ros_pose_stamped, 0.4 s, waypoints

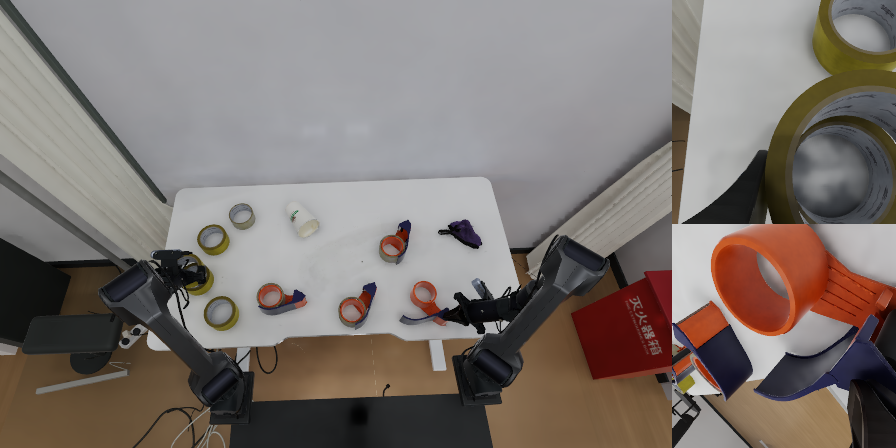R 163 -295 74, 12 67 -73, -61 -53 -59, 0. L 349 490 100, 60 -1 -80, -1 -100 1, 98. Camera -100 35 1180, 47 -1 -88, -6 -100 -2
right_pose: {position: {x: 0.1625, y: -0.2948, z: 0.0743}, orientation: {x: -0.872, y: 0.324, z: 0.064, w: 0.361}}
right_gripper: {position: 0.0000}
left_pose: {position: {x: 0.3490, y: 0.4904, z: 0.1000}, orientation: {x: 0.949, y: -0.001, z: 0.316, w: 0.005}}
left_gripper: {position: 0.0979}

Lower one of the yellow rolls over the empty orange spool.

right_pose: {position: {x: 0.1596, y: -0.3128, z: 0.0590}, orientation: {x: -0.886, y: 0.333, z: 0.066, w: 0.317}}
left_pose: {position: {x: 0.3300, y: 0.3655, z: 0.1184}, orientation: {x: 0.955, y: -0.166, z: 0.247, w: -0.013}}
left_gripper: {position: 0.0876}
